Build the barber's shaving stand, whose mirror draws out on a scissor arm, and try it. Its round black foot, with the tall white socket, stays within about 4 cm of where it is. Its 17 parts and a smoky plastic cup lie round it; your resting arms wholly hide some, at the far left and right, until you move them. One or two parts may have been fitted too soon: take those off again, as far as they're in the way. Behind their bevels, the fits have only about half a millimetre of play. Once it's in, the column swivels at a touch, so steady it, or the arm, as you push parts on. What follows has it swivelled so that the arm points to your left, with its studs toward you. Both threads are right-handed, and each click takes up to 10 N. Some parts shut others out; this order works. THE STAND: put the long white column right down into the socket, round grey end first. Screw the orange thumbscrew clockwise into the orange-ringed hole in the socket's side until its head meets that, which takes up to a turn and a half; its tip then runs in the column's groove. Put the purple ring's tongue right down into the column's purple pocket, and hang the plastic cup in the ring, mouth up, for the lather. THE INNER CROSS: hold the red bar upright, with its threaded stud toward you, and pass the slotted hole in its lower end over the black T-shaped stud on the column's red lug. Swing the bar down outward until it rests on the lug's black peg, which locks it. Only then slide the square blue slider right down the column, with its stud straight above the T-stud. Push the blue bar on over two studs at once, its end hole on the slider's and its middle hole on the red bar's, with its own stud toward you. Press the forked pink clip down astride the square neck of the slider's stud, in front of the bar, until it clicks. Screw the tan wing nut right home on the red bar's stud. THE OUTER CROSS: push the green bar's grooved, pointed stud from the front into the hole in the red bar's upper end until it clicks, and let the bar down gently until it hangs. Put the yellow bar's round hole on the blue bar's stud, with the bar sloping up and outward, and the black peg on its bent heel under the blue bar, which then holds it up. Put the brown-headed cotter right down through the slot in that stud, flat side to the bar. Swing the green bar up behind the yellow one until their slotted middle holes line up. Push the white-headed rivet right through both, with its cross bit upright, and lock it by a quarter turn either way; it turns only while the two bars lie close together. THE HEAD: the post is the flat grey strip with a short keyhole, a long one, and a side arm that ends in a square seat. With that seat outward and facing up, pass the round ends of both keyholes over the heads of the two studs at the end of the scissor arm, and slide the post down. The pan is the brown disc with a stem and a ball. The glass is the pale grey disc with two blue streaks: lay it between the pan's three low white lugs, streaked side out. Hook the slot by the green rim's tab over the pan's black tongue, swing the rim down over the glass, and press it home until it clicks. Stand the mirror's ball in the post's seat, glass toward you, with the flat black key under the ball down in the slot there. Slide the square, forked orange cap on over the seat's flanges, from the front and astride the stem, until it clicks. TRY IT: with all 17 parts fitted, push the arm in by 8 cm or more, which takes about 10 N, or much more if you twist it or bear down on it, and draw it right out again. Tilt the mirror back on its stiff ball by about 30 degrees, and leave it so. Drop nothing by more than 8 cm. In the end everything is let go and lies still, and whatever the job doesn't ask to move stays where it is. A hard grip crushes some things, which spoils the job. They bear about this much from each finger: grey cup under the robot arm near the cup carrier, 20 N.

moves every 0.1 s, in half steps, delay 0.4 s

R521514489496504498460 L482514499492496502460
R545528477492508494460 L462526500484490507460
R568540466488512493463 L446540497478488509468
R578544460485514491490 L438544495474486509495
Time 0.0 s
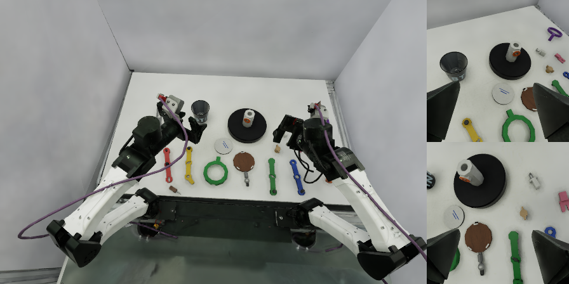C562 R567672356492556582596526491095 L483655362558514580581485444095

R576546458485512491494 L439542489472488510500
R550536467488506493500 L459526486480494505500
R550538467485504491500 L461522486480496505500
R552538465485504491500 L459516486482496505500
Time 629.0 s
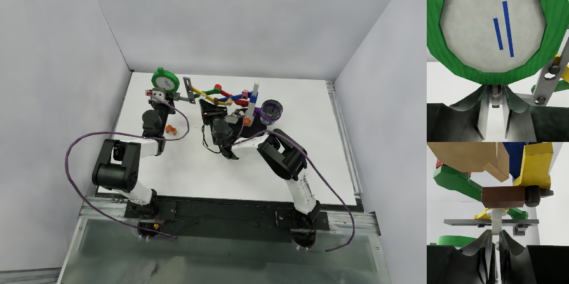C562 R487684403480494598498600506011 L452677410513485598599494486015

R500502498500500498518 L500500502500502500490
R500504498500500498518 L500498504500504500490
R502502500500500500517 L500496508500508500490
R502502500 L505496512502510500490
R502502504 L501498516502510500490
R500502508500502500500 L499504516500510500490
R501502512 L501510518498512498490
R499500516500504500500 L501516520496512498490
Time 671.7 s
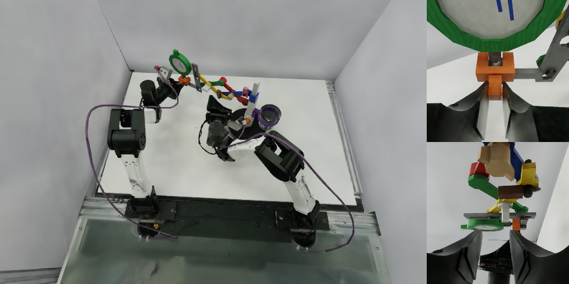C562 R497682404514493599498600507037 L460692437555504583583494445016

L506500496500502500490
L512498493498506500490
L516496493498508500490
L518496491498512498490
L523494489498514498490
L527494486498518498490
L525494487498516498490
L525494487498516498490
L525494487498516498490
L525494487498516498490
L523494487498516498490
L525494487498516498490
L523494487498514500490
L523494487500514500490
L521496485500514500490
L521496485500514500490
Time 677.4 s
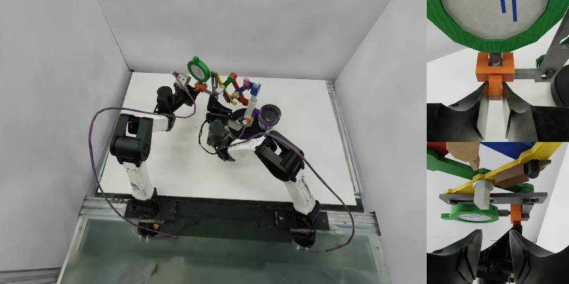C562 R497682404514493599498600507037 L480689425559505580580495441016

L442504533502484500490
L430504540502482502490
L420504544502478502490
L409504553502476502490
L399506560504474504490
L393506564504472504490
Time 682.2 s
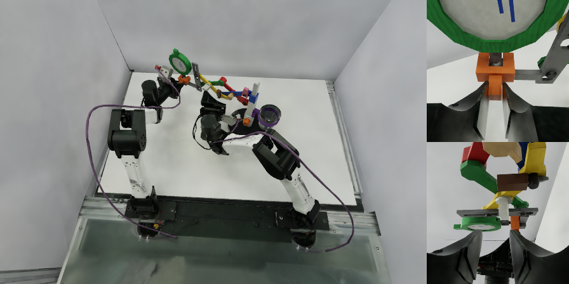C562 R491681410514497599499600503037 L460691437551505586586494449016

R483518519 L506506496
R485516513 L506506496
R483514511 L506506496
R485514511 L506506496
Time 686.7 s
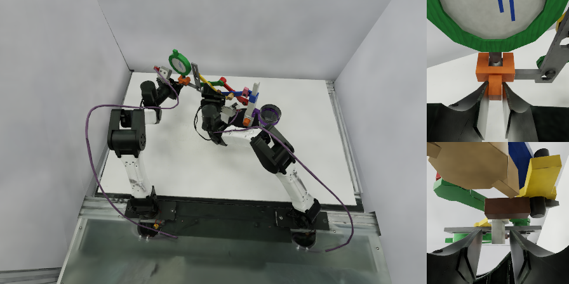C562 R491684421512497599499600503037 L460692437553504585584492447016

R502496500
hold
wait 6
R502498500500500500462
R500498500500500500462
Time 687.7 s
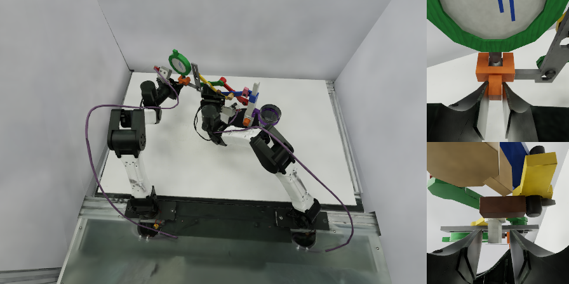C562 R490684421511498599500600502037 L460692437553504585585492447016

R500498500500500500475
R500502500498500498489
R500502500498500498489
R500502500498500498489
hold
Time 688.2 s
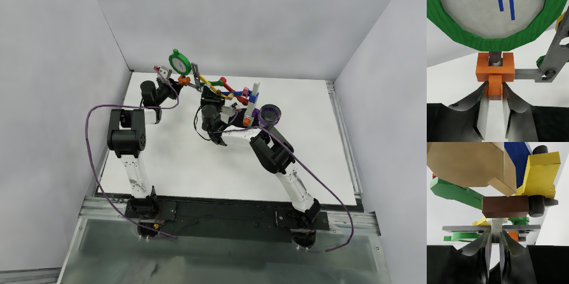C562 R490684421511497599499600503011 L460692436553504585585492447016

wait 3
L502502500498500500522
L500502500498500500522
L500502500500500500520
L500478506510500501500
L501464512516500501500
L501464512516500501500
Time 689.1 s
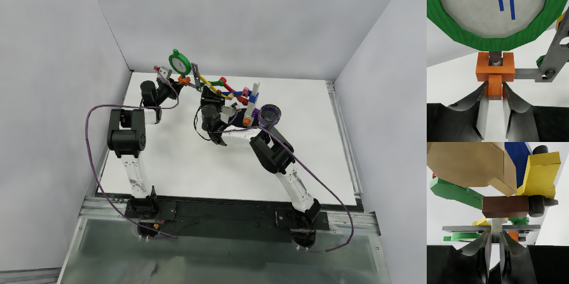C562 R490684421511497599499600503011 L460693436553506584585491447025

L501464512516500501500
L494466496514500501500
L485470481512500501500
L476464457508500502500
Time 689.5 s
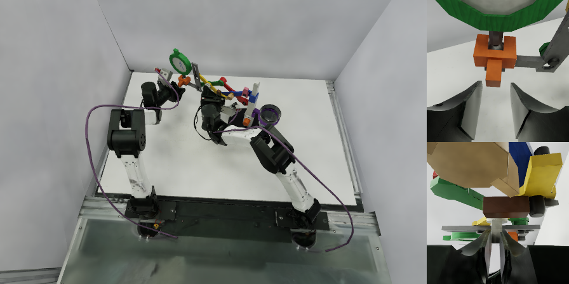C562 R491684422511498599500600502012 L460697435553511584585488448036

L468456436
L479418443504502506500
L494392456502506508500
L507390474494506508500
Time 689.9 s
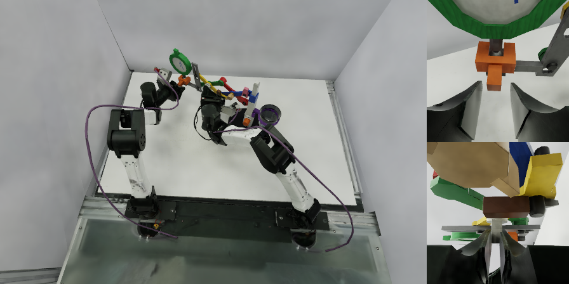C562 R491684422511498599500600502012 L459695435552508585585490448036

L511404483488506509500
L512416495482506509500
L512430497478506509500
L510438507477504511500
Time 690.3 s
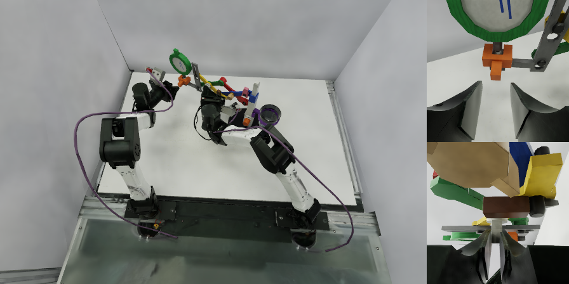C562 R491684422511498599500600502012 L454684428550506586586493450036

L511440513475504511500
L514444529475504511490
L518460543473504512490
L518506533472502510493
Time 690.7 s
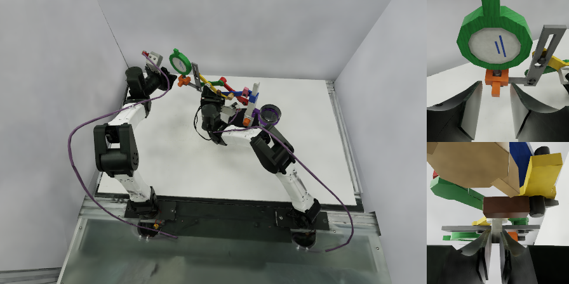C562 R491684422511498599500600502012 L454668430550510586586494450036

L515548515470502508500
L510564493472502506500
L508542494482502503500
L510524495490502503500
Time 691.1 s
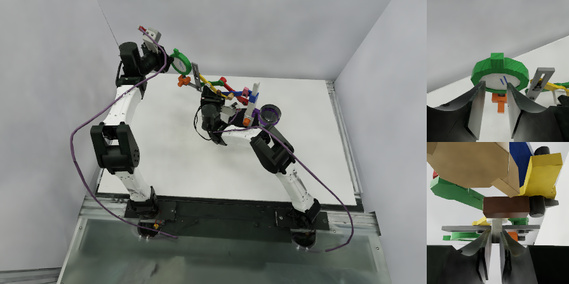C562 R491684422511498599500600502012 L454651436550513586586498450027

L510516499494502502500
L510512499494504502500
L508508502
L504502502
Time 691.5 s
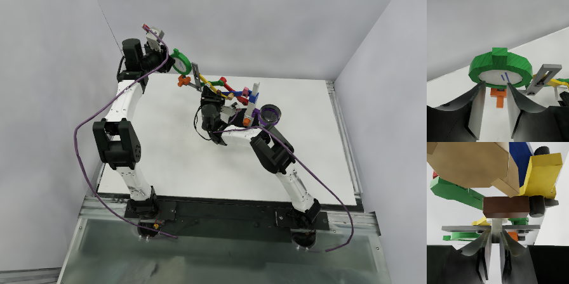C562 R491684422511498599500600502012 L455656437550522584587494450027

L502496500
L502492498
L502492498
L502492498
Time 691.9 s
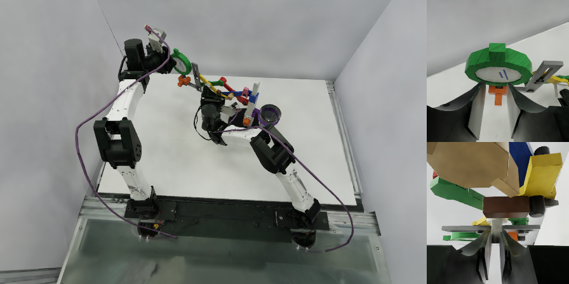C562 R491684422511498599500600502012 L456658436550525583586493450027

L502492498
L502492498
L502492498
L502494500
L500494500
L500494500
L500494500
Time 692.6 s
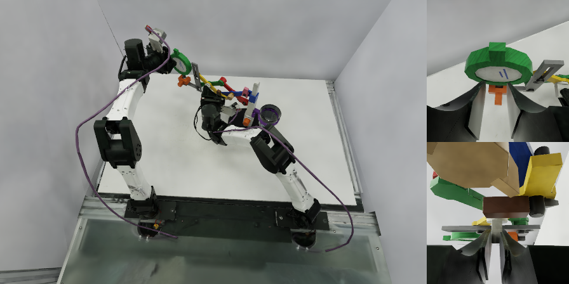C562 R491684422511498599500600502012 L456659437550526582586493450027

L498494500
L498494500
L498494500
L498496500
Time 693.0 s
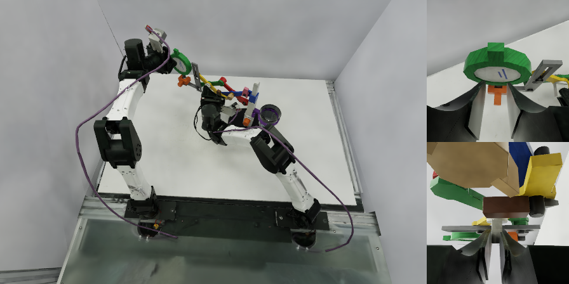C562 R491684422511498599500600502012 L456658436551526582586493449027

L498496500
L502496506
R500498500 L507496512
L511496521502502500500
L518502531
L522516537
L526530539492502498500
L526536535490502499500
L522534535490500499500
L522536533488498501500
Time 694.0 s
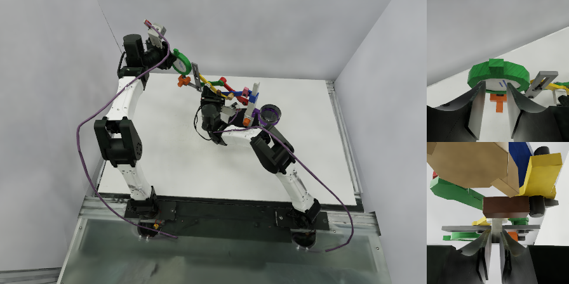C562 R491684421511498599500600502012 L457653439551522583585496448027

L522540533488498501500
L522546535486496499500
L520548535486494499500
L518548535486494499500
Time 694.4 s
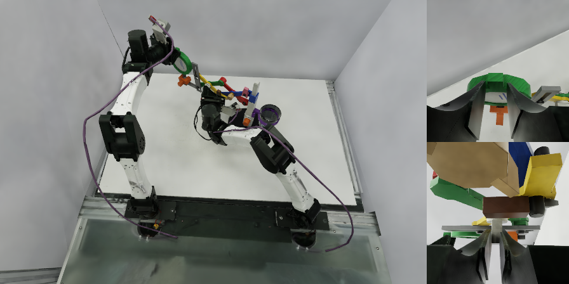C562 R491684421511498599500600502012 L461652444553520582584497446027

L518548535486494499500
L516548531486494499500
L514550529484492499500
L511550523484492499500
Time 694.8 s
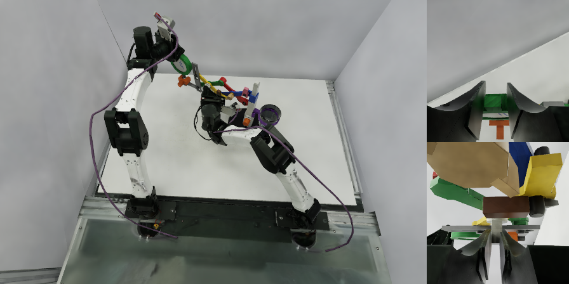C562 R491684421511498599500600502012 L464653449555519582583498445027

L507548518484492499500
L505550516484494499500
L505548516486494499500
L507550520486494499500
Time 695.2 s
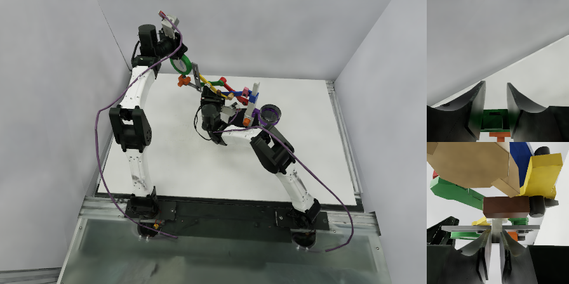C562 R491684421511498599500600502012 L467654453555519581583498445027

L509552520484494499500
L507552516484494499500
L505552512484494499500
L500550506484492499500
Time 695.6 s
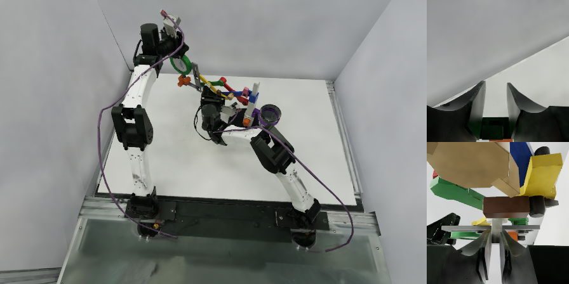C562 R491684421511498599500600502012 L468654455554519582583498445027

L500550506484492499500
L500550506484494499500
L500550504484494499500
L500548504484494499500
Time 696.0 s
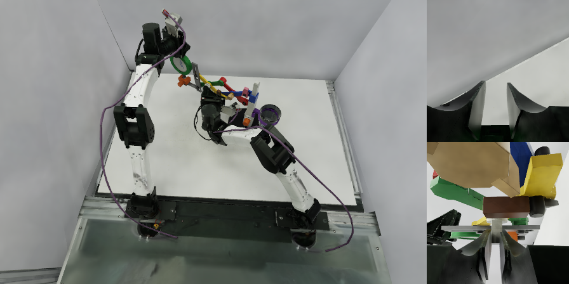C562 R491684421511498599500600502012 L469655457555519582583498445027

L500546504486496499500
L500546502486498501500
L500542502488500501500
L500542500488500501500
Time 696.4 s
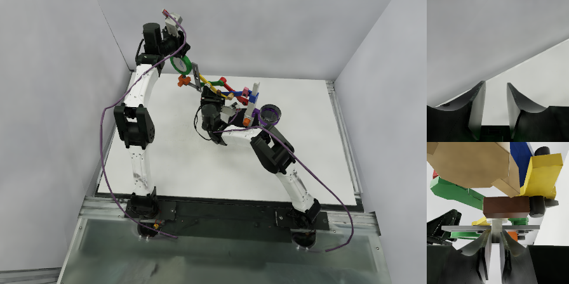C562 R491684421511498599500600502012 L469655457554519582584498446027

L500542500488500501500
L498542500488500501500
L496530498490500501519
L494520496492500498520
